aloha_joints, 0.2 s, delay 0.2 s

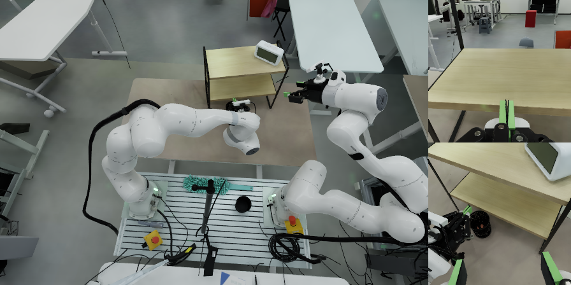R joints 58 -83 -38 -151 -33 128 -4, 384 -322 401, 58 57 -58, 69 -72 0, 82. L joints -47 24 -24 -109 94 94 -127, 467 -90 185, 95 25 -17, 26 -97 0, 1. Camera -232 -16 1139, 42 2 -91, 5 -100 0
[-0.818, 0.416, -0.425, -1.905, 1.649, 1.642, -2.220, 0.01, 1.013, -1.440, -0.661, -2.630, -0.580, 2.233, -0.062, 1.00]

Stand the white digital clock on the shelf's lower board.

[-0.820, 0.404, -0.421, -1.914, 1.644, 1.648, -2.219, 0.50, 1.013, -1.440, -0.661, -2.630, -0.580, 2.233, -0.062, 0.99]
